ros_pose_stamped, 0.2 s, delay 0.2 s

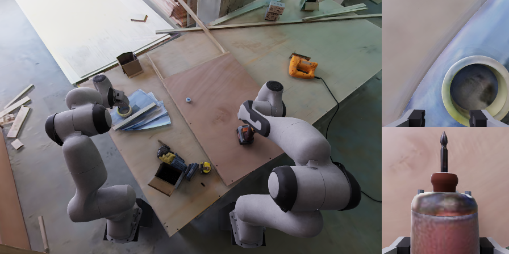R 453 -345 272, -1 0 -100, 16 -99 0, 53. L 616 485 78, -1 0 -100, 1 -100 0, 42. Camera -93 -6 1224, 45 0 -89, 3 -100 2
right_pose: {position: {x: 0.4526, y: -0.3450, z: 0.2725}, orientation: {x: 0.997, y: 0.078, z: -0.003, w: 0.000}}
right_gripper: {position: 0.0531}
left_pose: {position: {x: 0.6156, y: 0.4848, z: 0.0779}, orientation: {x: 1.000, y: 0.003, z: -0.003, w: 0.000}}
left_gripper: {position: 0.0416}

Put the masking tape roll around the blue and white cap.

right_pose: {position: {x: 0.4524, y: -0.3451, z: 0.2727}, orientation: {x: 0.997, y: 0.078, z: -0.003, w: 0.000}}
right_gripper: {position: 0.0118}
left_pose: {position: {x: 0.6267, y: 0.4860, z: 0.0383}, orientation: {x: 1.000, y: 0.003, z: -0.004, w: 0.000}}
left_gripper: {position: 0.0435}
